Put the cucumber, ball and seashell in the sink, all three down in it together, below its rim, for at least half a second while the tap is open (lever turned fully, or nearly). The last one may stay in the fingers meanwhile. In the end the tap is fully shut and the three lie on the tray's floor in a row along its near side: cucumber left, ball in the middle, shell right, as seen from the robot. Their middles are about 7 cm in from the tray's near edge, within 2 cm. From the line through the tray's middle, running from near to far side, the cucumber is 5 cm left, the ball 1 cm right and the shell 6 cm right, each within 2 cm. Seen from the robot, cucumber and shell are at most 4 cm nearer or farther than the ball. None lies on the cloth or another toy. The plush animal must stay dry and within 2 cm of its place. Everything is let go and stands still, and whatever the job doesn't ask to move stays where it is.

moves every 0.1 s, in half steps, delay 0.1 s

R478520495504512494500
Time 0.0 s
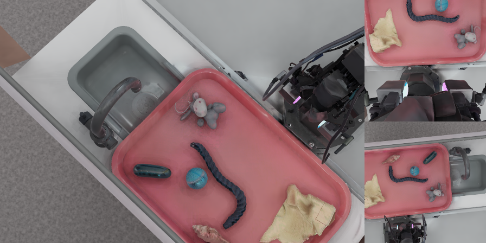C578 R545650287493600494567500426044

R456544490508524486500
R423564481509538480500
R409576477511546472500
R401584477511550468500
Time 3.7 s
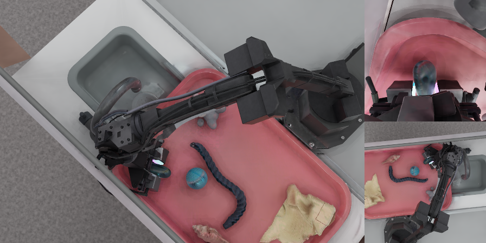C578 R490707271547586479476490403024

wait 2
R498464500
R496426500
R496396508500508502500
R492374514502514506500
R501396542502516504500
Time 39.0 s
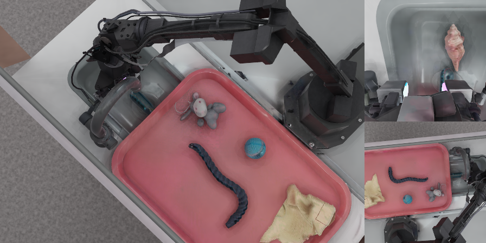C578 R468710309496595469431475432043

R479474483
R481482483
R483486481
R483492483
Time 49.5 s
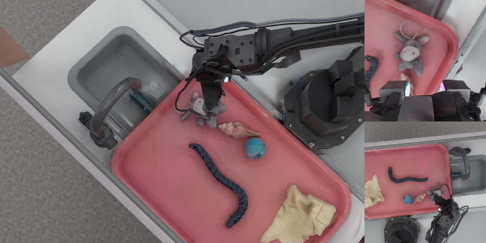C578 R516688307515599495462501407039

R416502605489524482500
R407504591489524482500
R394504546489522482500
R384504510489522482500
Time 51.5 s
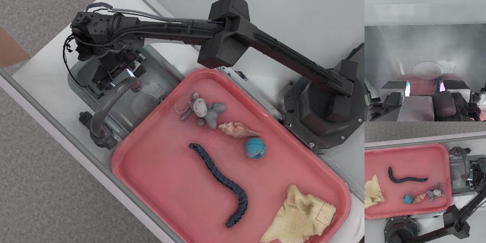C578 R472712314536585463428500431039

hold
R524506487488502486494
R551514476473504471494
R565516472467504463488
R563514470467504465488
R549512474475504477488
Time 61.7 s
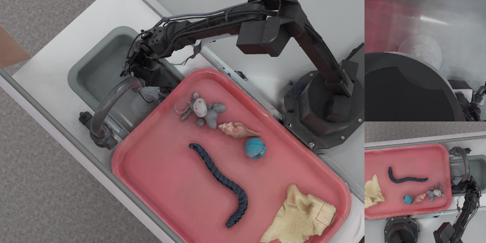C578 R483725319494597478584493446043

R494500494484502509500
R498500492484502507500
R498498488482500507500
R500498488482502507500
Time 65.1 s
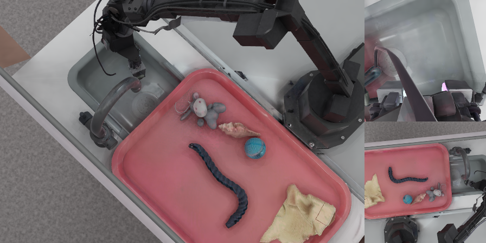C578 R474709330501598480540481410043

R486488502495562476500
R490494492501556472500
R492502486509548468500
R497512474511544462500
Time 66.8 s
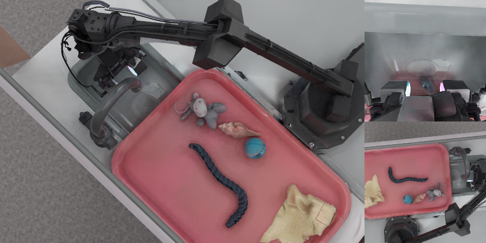C578 R473712316544581460433500426038

hold
R519512479492498490500
R539526461481496481500
R548532454477496475500
R548532454479498475500
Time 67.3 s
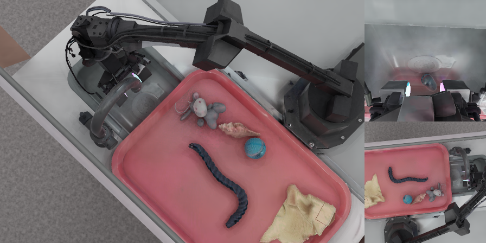C578 R476714311549575455433499426038

R541528465487498480500
R533524471496498486500
R529518475496498490500
R529518475496500488500
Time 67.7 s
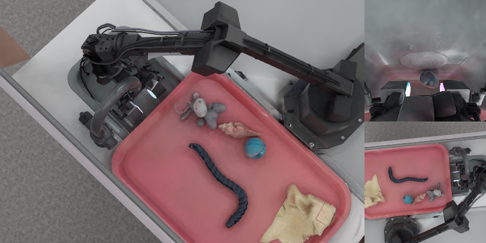C578 R484718305559563450434503425038

R523514481498498494500
R518510485498498502500
R516508487
R514506488
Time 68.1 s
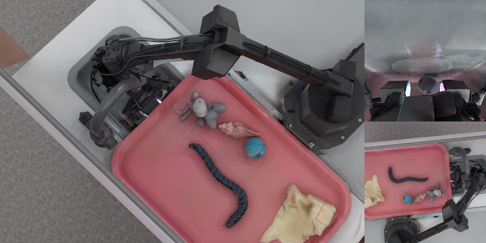C578 R488722301562560449434505425038

R506504492500498502494
R502502496500498502494
R500500500500500504488
R500502502500500502488
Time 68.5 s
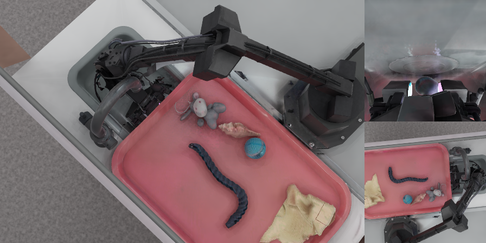C578 R490722299562560449434505425031

R500500500500498502488
R500500502500500502488
R500500502500500502494
R500500500500500502494
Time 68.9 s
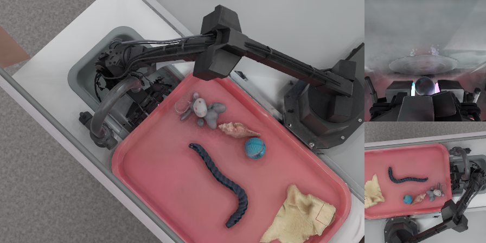C578 R490722299562560449434504425026

R500500500500500502494
R500500500500500500504
hold
hold
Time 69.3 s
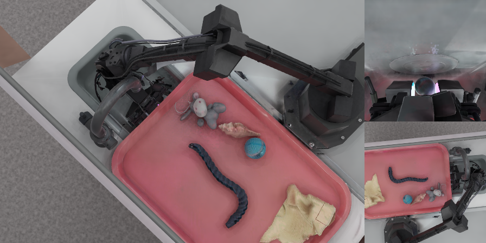C578 R490722299562561449434504425026

R490494512500502498500
R481488525500506498500
R465476537504506508500
R454468550511508518500
R436460564523508527500
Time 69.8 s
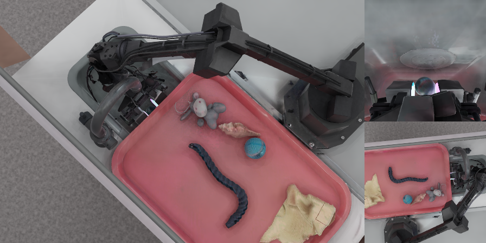C578 R485719303557564449433500425026

R425454575533508535500
R434456562529506531500
R452464548521506523500
R477484527512504510500
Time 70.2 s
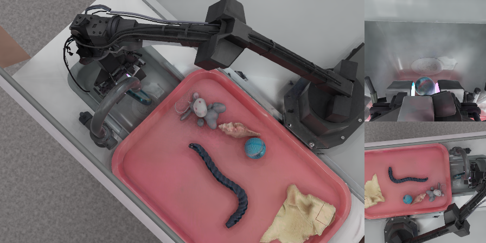C578 R472712314541582460431499428026

R492494512506502502500
R500502506
R500502506
R500500506
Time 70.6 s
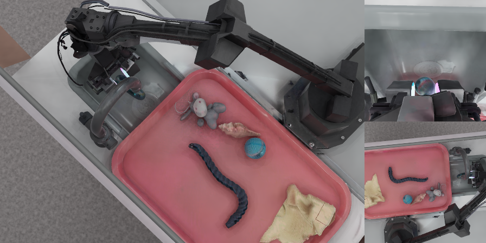C578 R470710315538585462430499428026

R502500506
R502500504
hold
R499486524504500502500
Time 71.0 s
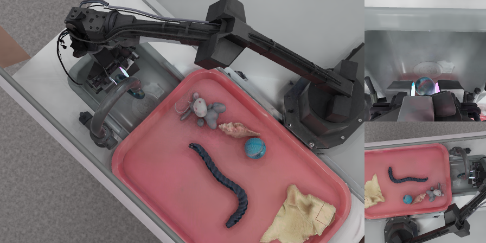C578 R470710316537585463430499428026

R496470544506498506500
R495448542506498508500
R497436530504498506500
R513418518502494504500
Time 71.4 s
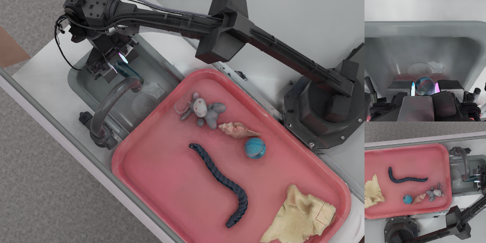C578 R470705323536587466429501429026

R525408515500492504500
R547426526500492504500
R563454542502492504500
R590480547502496504500
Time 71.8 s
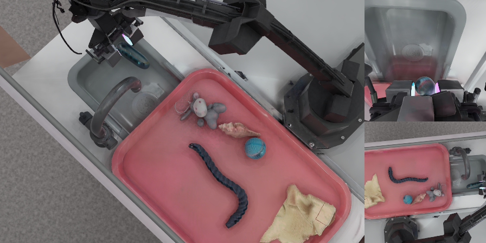C578 R476690326536588469434500425026

R606492542502496506500
R614494504502494504500
R611494470502492502500
R606494432500492504500
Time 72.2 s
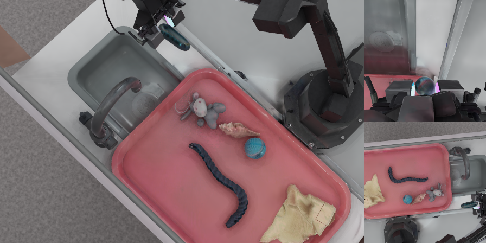C578 R496689333534589471435501424026

R599496405500492504500
R592496391500490504500
R590496391500492504500
R586498393500492504500
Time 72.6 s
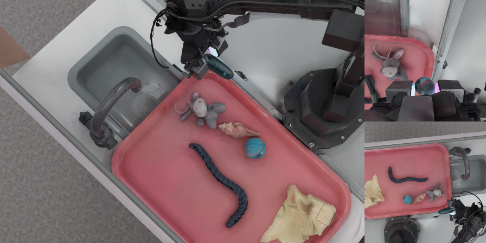C578 R516688316535590474439501421026

R584498391500492504500
R580498385500490504500
R576498383500490504500
R570500387500488504500
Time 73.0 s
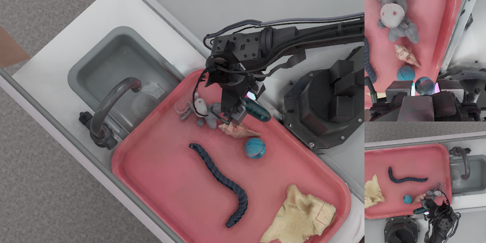C578 R532688294535591476441502419026

R570502389498488504500
R557518414498488502500
R546532436500488500500
R529542465500492500500
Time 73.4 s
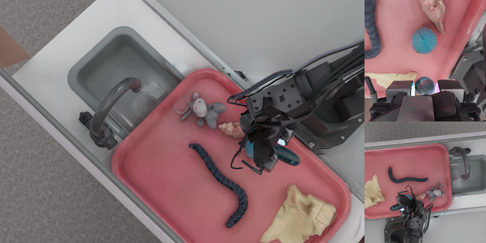C578 R543690275534592478446500416026

R519548481500492500500
R510532494
R510514498
R506504498
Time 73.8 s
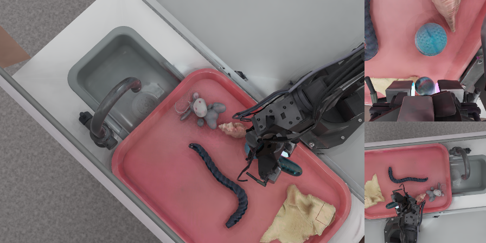C578 R546696272534592480447501415026

R504502498
R504502498
R504502498
R504502498
hold
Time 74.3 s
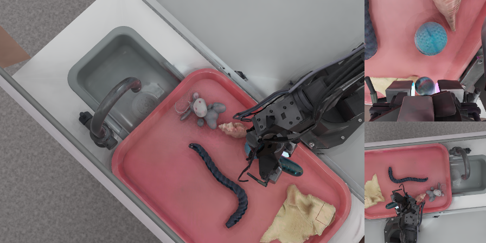C578 R546696272534592480448500415026

hold
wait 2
R500506502
R498512502
R500514502
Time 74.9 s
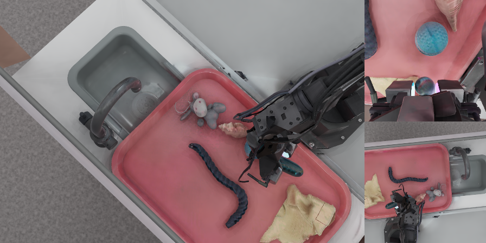C578 R546697272534592479448500414026

R500514502
R500514502
R500514502
R498514502
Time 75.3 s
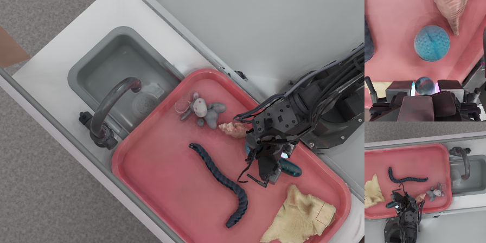C578 R546700272534592480449500414026

R496514502
R496512502
R496512504
R494516504
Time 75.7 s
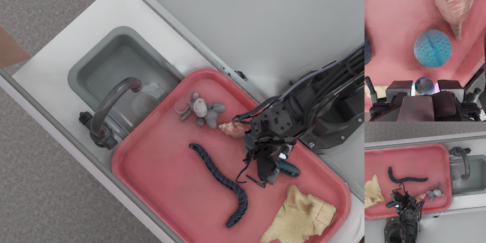C578 R546702272535592480450500414026

R494516504
R498516504
R498516504
R498516504
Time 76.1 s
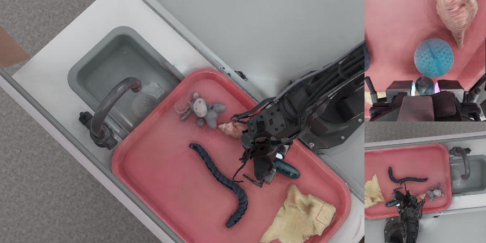C578 R545705272534592480450500414025

R500510504500502498514
R500504502500502498510
R498500502500502500506
hold
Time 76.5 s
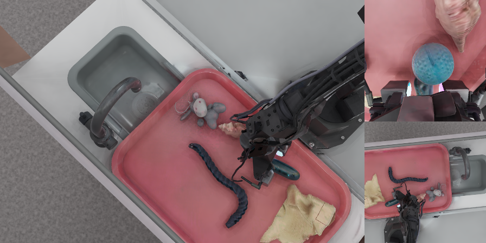C578 R545706273535592480450500414035

hold
hold
hold
hold
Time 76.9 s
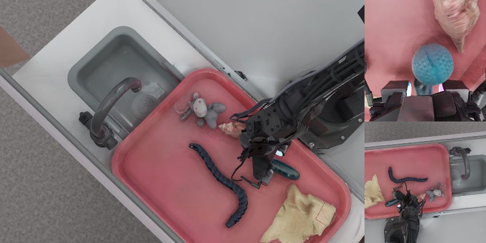C578 R545706273535592479449500414035

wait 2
R498474498
R500448496500498500500
R500434496
R494434496
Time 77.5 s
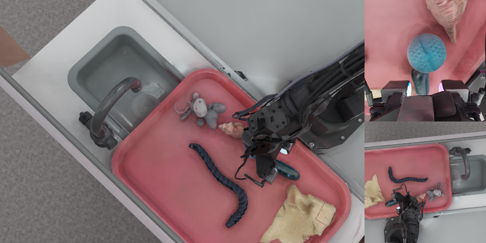C578 R546701273537591480448502414035

R496424496
R498414494
R507394484
R515380473
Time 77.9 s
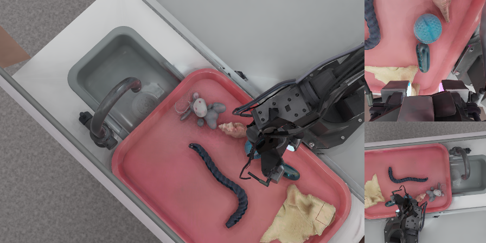C578 R546686272538590479448502415035

R517400473498496506500
R513428480496496504500
R510462490
R504482496
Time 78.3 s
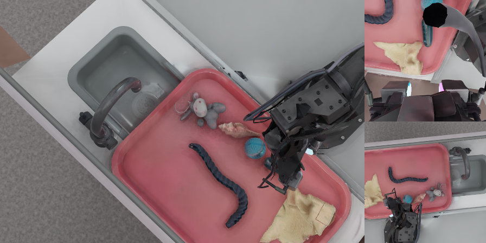C578 R549670268536591480449501414035

R504492498
R504494500
R504494500
R504492498
R502494498
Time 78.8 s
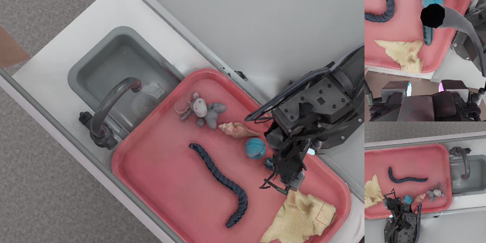C578 R549669268536591480449501414035

hold
hold
hold
hold
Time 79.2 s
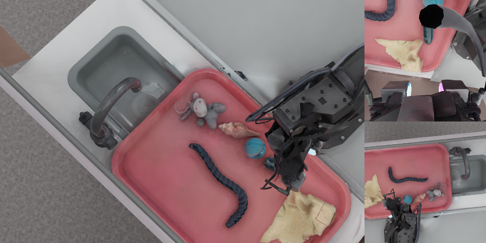C578 R549669268536591479449501414035

hold
hold
hold
hold
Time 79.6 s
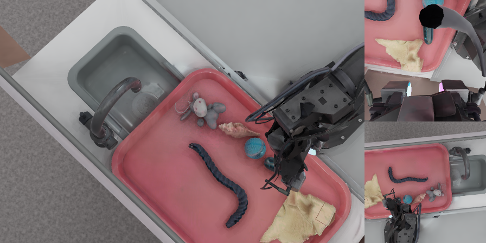C578 R549669268536591479449501414035

hold
hold
hold
hold
